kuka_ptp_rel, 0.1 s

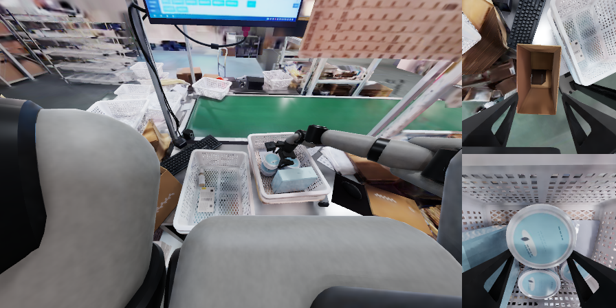R joints -45 54 -56 -99 -5 22 -62, 505 -189 167, 2 23 -97, 100 8 4, 86. L joints -48 127 -56 -128 62 29 -37, 310 438 348, 30 -15 -94, -44 -90 1, 77. Torso joints 709. Base. Camera 64 62 677, 69 -1 -73, 0 -100 2

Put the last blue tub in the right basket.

R: PTP_REL {A1 0.63, A2 -0.70, A3 0.09, A4 1.06, A5 -0.61, A6 -0.39, A7 0.41}
R: GRIP(79.7)
L: GRIP(77.9)
